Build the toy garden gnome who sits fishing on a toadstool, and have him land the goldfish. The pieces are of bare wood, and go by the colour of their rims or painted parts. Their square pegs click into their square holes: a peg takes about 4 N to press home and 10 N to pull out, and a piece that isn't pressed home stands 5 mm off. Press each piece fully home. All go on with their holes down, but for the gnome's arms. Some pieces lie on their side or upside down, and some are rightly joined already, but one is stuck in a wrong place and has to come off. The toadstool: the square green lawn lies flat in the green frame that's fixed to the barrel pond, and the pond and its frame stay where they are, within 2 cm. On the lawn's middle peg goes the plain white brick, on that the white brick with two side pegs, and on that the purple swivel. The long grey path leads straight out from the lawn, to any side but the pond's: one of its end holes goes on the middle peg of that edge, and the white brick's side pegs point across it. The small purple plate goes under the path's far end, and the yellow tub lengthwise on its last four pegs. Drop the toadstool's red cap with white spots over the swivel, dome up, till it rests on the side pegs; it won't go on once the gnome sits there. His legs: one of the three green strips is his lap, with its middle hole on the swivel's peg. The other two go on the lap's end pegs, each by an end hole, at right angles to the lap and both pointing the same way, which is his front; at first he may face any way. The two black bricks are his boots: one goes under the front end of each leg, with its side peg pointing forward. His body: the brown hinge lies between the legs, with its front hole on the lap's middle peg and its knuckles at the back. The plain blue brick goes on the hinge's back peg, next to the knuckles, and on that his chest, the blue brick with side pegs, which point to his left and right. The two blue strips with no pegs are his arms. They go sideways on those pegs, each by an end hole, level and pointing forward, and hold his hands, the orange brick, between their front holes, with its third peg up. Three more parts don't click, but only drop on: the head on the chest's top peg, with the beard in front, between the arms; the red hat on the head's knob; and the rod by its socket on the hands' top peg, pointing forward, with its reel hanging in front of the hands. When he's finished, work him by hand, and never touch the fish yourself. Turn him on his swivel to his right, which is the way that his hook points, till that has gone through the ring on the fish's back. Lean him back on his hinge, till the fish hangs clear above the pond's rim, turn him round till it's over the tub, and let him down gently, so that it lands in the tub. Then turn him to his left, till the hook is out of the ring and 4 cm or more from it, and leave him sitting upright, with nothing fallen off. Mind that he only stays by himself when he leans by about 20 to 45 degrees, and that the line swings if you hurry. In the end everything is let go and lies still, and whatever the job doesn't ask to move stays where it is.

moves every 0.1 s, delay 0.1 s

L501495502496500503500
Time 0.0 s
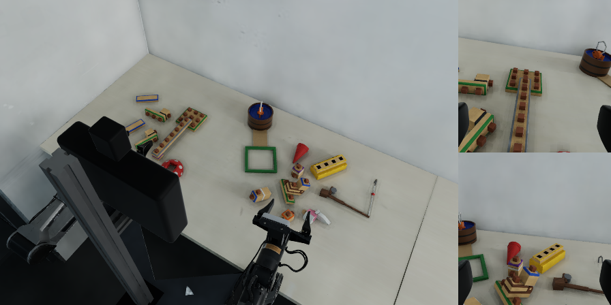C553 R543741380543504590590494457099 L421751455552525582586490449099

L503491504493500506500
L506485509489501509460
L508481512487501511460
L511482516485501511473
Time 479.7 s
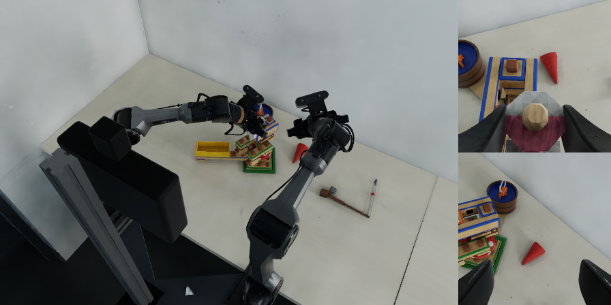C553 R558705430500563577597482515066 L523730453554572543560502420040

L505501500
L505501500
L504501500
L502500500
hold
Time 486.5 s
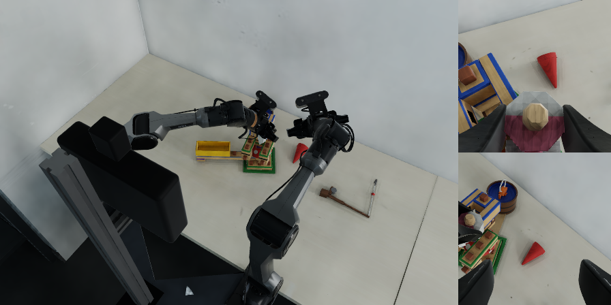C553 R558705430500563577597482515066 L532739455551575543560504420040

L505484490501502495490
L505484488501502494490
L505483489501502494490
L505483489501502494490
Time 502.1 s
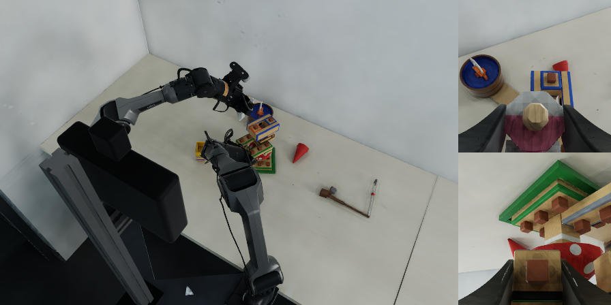C553 R519773449558571539445499584034 L514719464559572538554501416040

R501500500500500499512
R501502498
R501502498
R500503498
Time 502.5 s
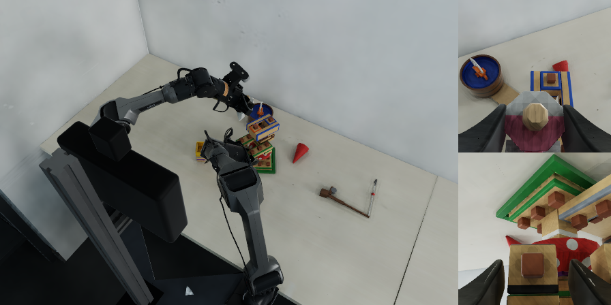C553 R519773449559571540446498584049 L514719464559572538554501416040

R493494493
R486485489
R487475480500501502500
R491466474501503505500
R496467473501503505500
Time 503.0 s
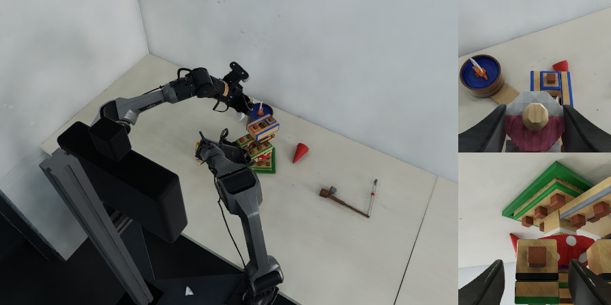C553 R515769446559571539446498584049 L514719464559572538554501416040

R506473470500506507509 L505500501500501499490
R515478467500509509509 L510500501
R519480465500510511505 L514500501
R522481464501513514500 L516499501
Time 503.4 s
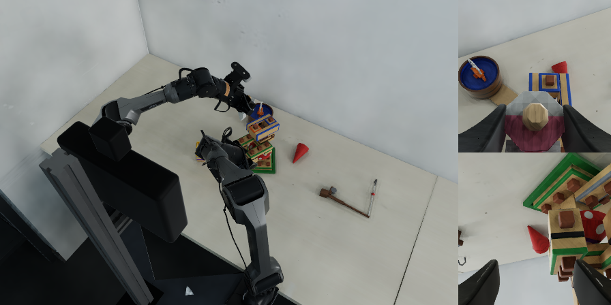C553 R517759436556574536452493588057 L516719465559571538554500416040

R523483463502515515500 L516500501
R517488471501512512500 L511501500
R515490472502512513500 L511502498
R514491470503514516500 L513503497
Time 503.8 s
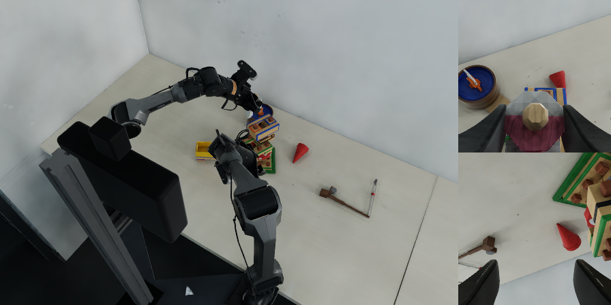C553 R523754426551581530467486593057 L521719466560570538554500416040

R514490469504516519500 L515504497
R511490471505517520500 L515505498
R507491474505517520500 L515506499
R505491476506517519500 L514506499
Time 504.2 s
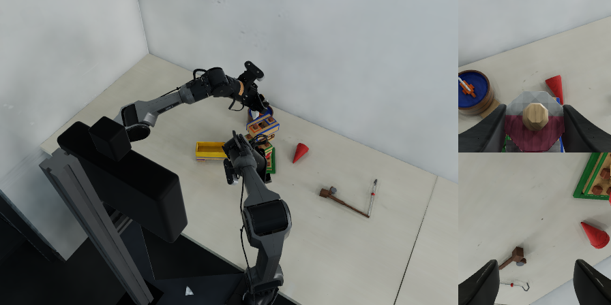C553 R528751417540588525487479597057 L526720467560570538554500416040

R503490480506516519500 L512507499
R502490482507517520500 L511507499
R500489486508517520500 L510508500501500501490
R498488489508517520500 L509509500
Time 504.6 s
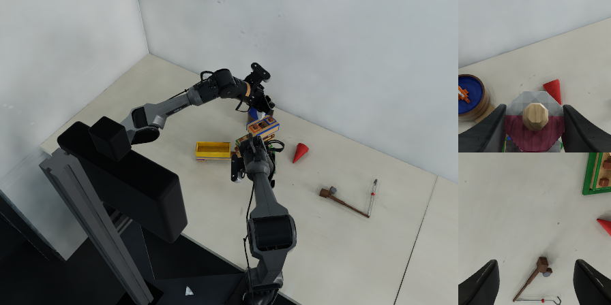C553 R530748410527593524509473596057 L531722467560571538554500416040

R497485494509516520500 L507511500
R497483497510516519500 L506511502
R497480501512516519500 L505509503
R498476505513516519500 L504511503
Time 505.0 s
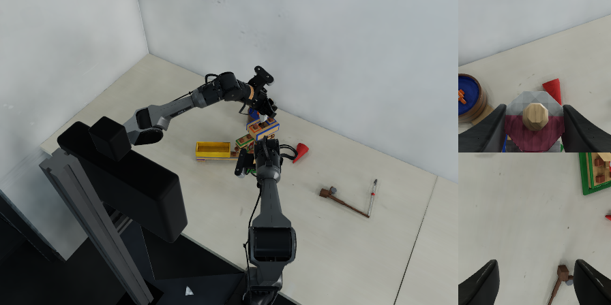C553 R531745407513595527532470590057 L533726468559571538553500415040

R499473510514516519500 L503512503
R500470513515516519500 L502512504
R502468516516516518500 L501510503
R503465518516516518500 L501508503
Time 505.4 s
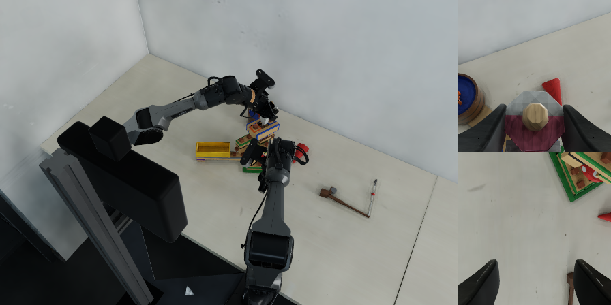C553 R531739409500593536553470579057 L534729468560571537553500415040

R506462522517516517500 L501506502
R509460524518516517500 L500503502
R514459526518515516500 L499502502
R517459528518514515500 L499500502
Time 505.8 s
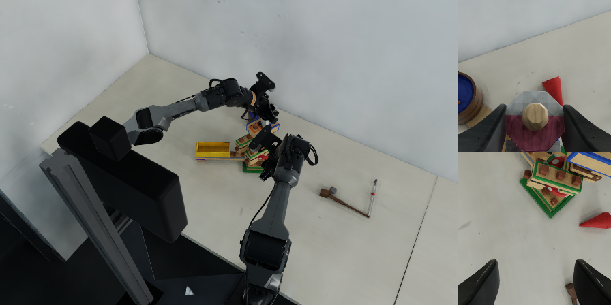C553 R533729414491586550571470564057 L535732468559571537553500415040

R514469523514510511500 L499498502
R516471523513510510500 L499497502
R520469524513511510500 L499497502
R522468524513511509500 L499497501
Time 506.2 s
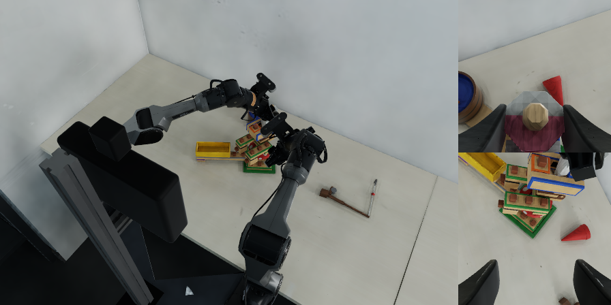C553 R538720420487578561581473552057 L535733468559571537553501415040

R525468525514510509500 L499498500
R528469526514510509500
R529470526513509508500
R523475521511507506500
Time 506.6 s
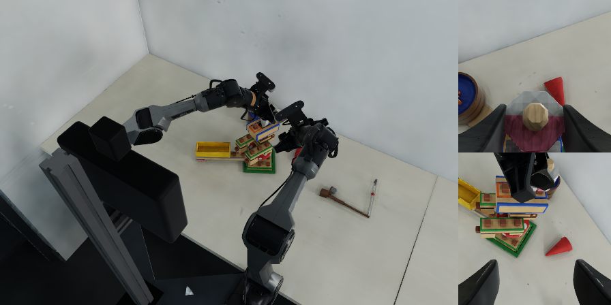C553 R545712427486570571588476540057 L535732469559571538553501415040

R521480518509506504500
R520484516508505504500
R520486516507505503500
R517487514507505503500
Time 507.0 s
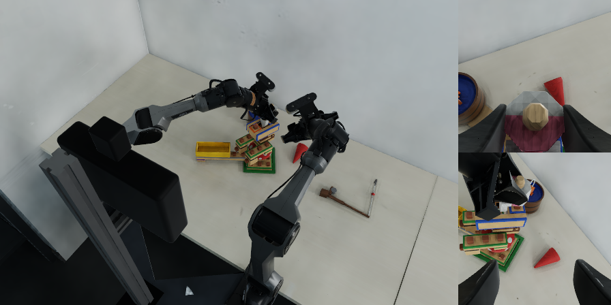C553 R551708432487565575591478535057 L534732469559571538553501415040

R515488512506504502500
R513488510506504502500
R513488509506504501500
R512488509506504501500
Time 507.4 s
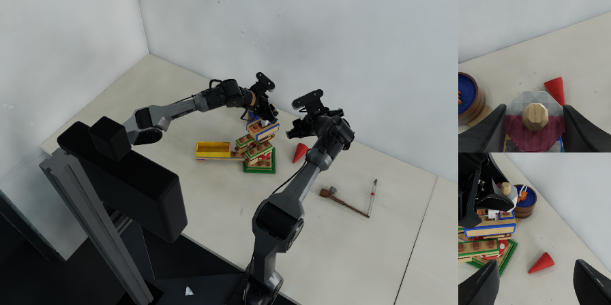C553 R554707434487563577592479533057 L534732469559571538553501415040

R512488509506504501500
R511489509505503501500
R509490507505503501500
R507491505504503501500
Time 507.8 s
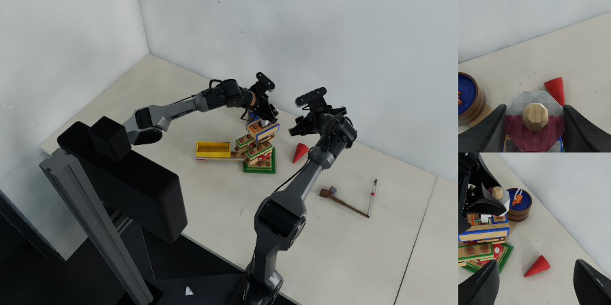C553 R557707436487561578593479531057 L534732469559571538553501415040

R506491503504502501500
R506491503504502501500
R505492503504502501500
R504493503504502500500
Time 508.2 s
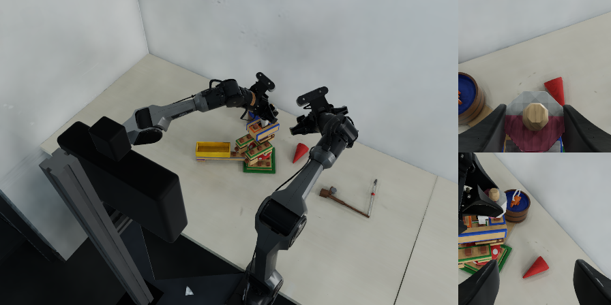C553 R557706437488561578593480530057 L534732469559571538553501415040

R503494502503502500500
R503495502
R502497501
R501497500
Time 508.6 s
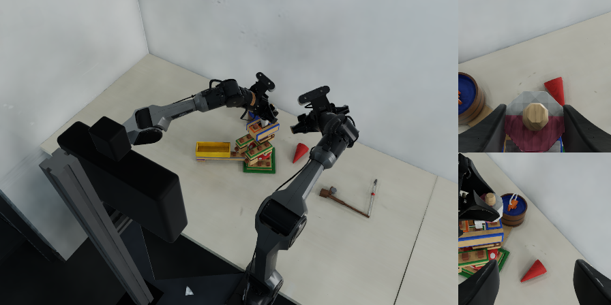C553 R558705437488559580594480529057 L534732469559571538553501415040

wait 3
L501503501
L501506501
L501507501500499500490
L501508501
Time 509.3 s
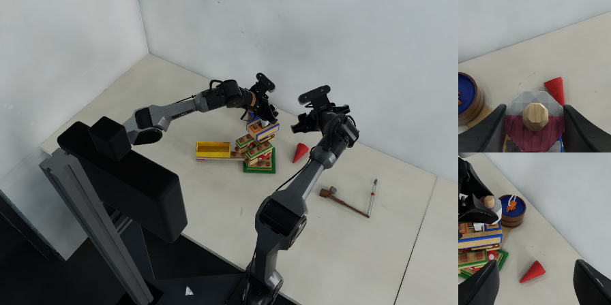C553 R558704437489559580594479528057 L535733469559571538553501415040

L501507501500498500490
L501506501
L501505501
L502506500
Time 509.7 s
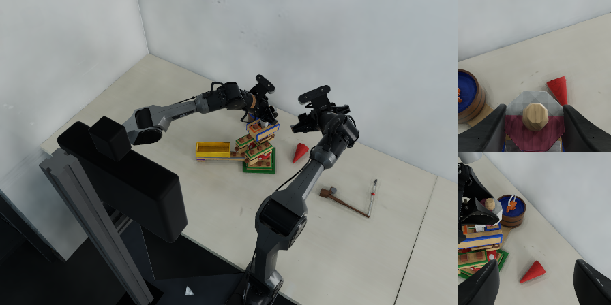C553 R558704437489559580594480528057 L535735469559571539555501417040

L502504499
L502503499
L501503499
L501503499
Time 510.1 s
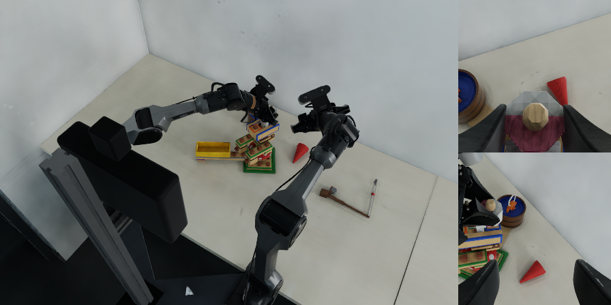C553 R558704437489559580594480528057 L535736470559571540555501417040

L501502499
L501502499
L501502499
L501502499
L501502499
L501501499
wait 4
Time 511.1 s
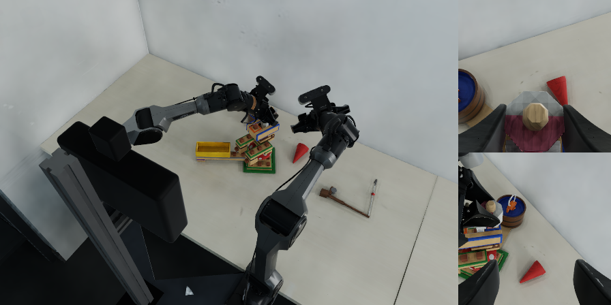C553 R558704437489559580594480528057 L535736469558571540555501417040

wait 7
L499500501
L500502501
L500503502
L500505501
L500506501
L500507501
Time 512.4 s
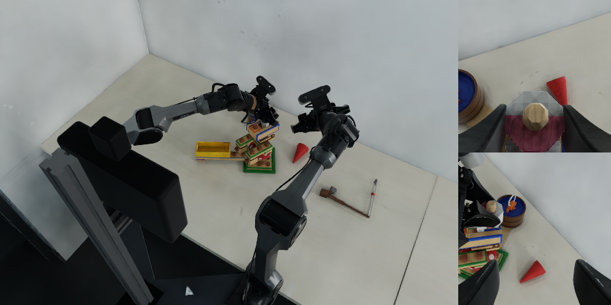C553 R558704437489559580594480528057 L535736469559571540555501417040

L500507502
L500505502
L500503502
L500502502
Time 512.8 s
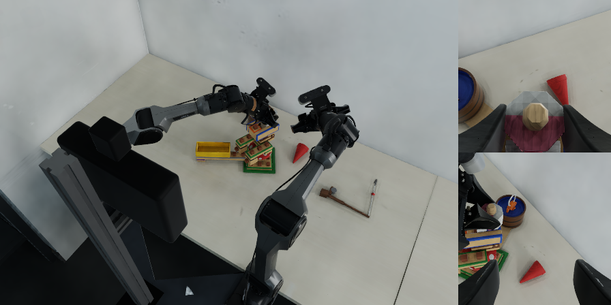C553 R558704437489559580594480528057 L535738469558571539555501416040

hold
hold
hold
hold
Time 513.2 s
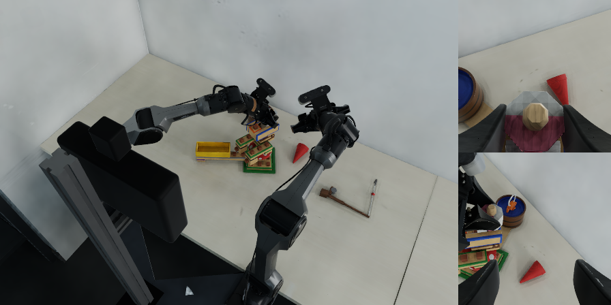C553 R558704437489559580594479528057 L535739469558571539555501416040

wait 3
L500500500
L501501500
L501502500
L501503500
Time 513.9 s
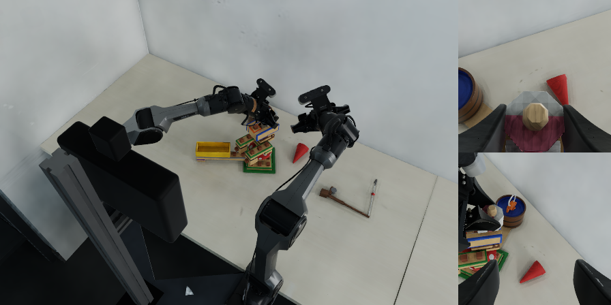C553 R558704437489559580594479528057 L535739469559571539555501416040

L501503500500503500490
L501502499500506500490
L502500497500511500490
L503499496500515500490
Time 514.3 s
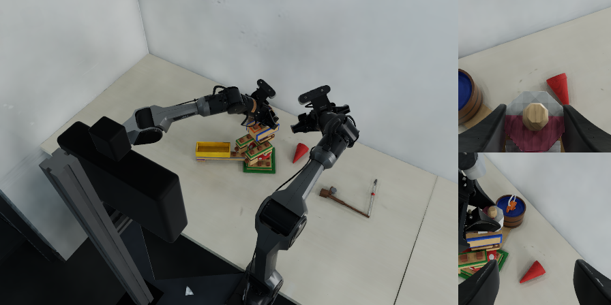C553 R558704437489559580594479528057 L536740469560571538552502415040

L503499495500517499490
L503499494501518499490
L503499494501518499490
L503500494501518500490
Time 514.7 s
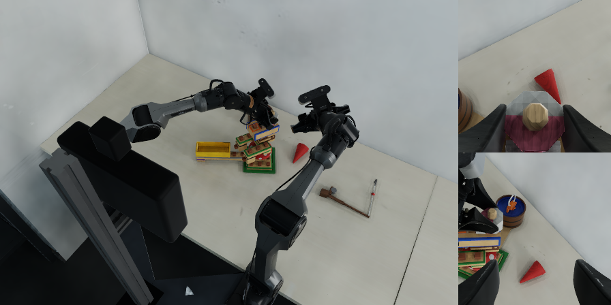C553 R558704437489559580594479528057 L536740468565571526536501407040

L502500493501518500490
L502500493500519500490
L502500493500519500490
L501500493500519501490
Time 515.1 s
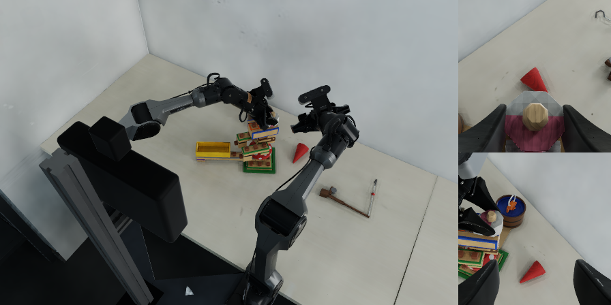C553 R558704437489559580594479528057 L537740466570570513517501402040

L501500493500519501490
L501500493500519501490
L500500492500519500490
L500500493500519500490
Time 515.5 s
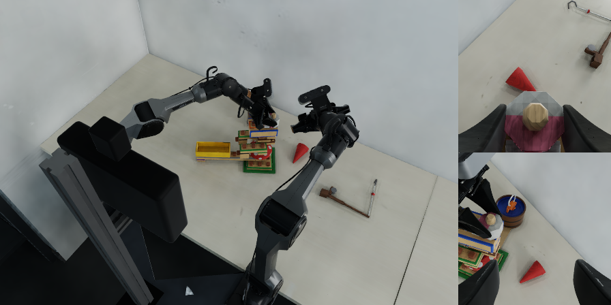C553 R558704437489559580594479528057 L537740464570571499498501400040

L499500493500517500490
L499500494500514500490
L499500496500509500519
L500500498499505500519
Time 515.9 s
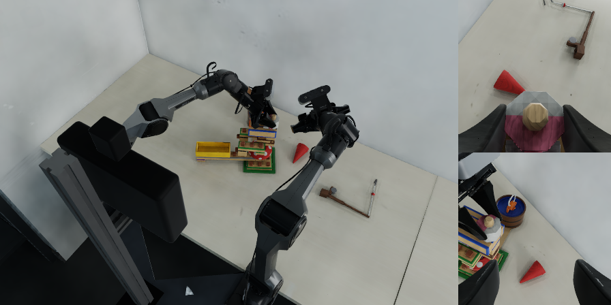C553 R558704437489559580594479528057 L537740462569571488482502402041

L500500499499503500517
L499501497
L499503495498503501500
L500503495
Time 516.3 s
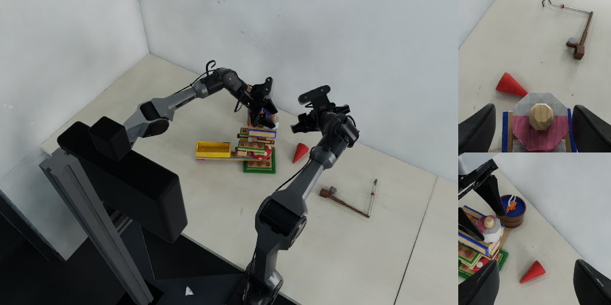C553 R558704437489559580594479528057 L537739463570570487480503402058

L500502497
R504513508498504505500 L493494500
R509525515496508510500 L487487502
R509527516496508510500 L486486502
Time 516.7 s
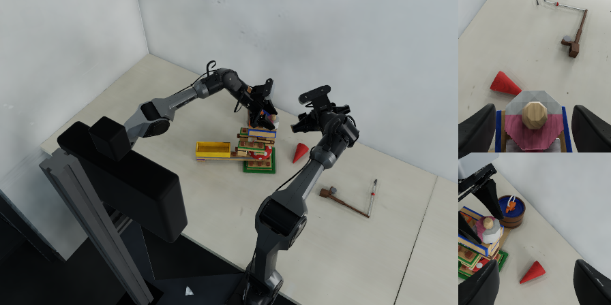C553 R559705438490558581595481526057 L536739462569571485478501402058

R510536518494509511500 L479478504500498499500
R510539518494509512500 L473474504500497500500
R510538517494509512500 L472473505500496500500
R510540517494510512500 L469471505500493499500
